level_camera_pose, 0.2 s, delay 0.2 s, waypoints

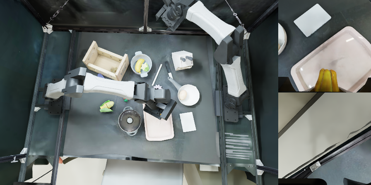R 122 854 580, -10 89 44, 75 36 -56, 72. L 77 921 133, 43 86 -28, -54 0 -84, 44. Camera 983, 0 97 23, 100 0 0
R531714395490589544575536444072 L519730283543586472446500416044

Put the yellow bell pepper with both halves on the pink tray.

R530714395490589544575536444072 L520737284541587475447501415039
